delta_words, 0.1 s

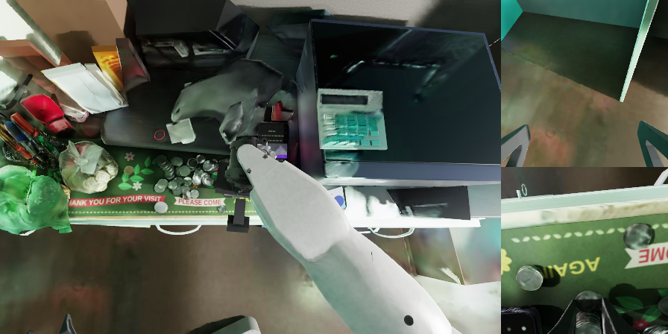R 29 562 102, -1 100 -1, -100 -1 8, 21. L -494 823 -261, -36 62 69, 92 14 36, 89. Base. Camera 590, 10 96 26, 100 -10 0

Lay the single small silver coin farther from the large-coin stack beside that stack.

R right 3 down 4 away 2 tipaway 0 close 6 L right 0 tipaway 0 close 1 B500500500
